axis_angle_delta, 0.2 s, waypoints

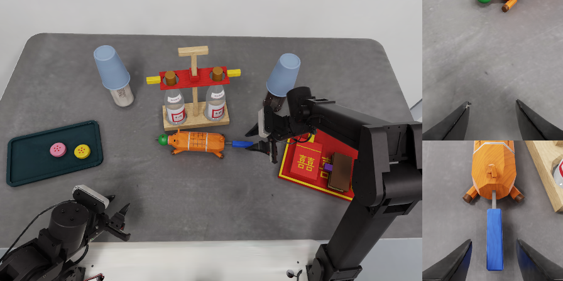R 356 -149 51, 4 70 -71, 100 -6 0, 42. L 169 200 63, 65 -35 -68, -48 -88 0, 43. Camera -2 -12 747, 46 -3 -89, -1 -100 3

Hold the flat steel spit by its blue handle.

right position: 0.1 1.0 -1.0; rotation: -0.33 -0.40 -0.86 0.1; gripper: 4.2
left position: 0.0 0.0 0.0; rotation: 0.55 0.40 -0.73 0.1; gripper: 4.4
